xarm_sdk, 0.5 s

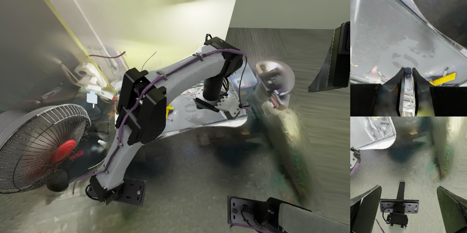R 281 -289 310, 48 1 -88, 3 -100 0, 87. L 346 -25 65, -15 -4 -99, -85 52 10, 11. Camera 54 -2 564, 42 13 -90, 15 -99 -8
right.set_servo_cartesian([280.5, -289.2, 310.1, 179.8, -28.9, 1.8])
right.set_gripper_position(850)
left.set_servo_cartesian([346.2, -25.2, 65.2, 174.0, -6.5, -120.8])
left.set_gripper_position(108)

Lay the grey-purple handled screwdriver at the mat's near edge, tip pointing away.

right.set_servo_cartesian([280.5, -289.2, 310.1, 179.8, -29.0, 1.8])
left.set_servo_cartesian([331.3, -72.1, 65.8, 179.0, -10.9, -157.9])
left.set_gripper_position(0)
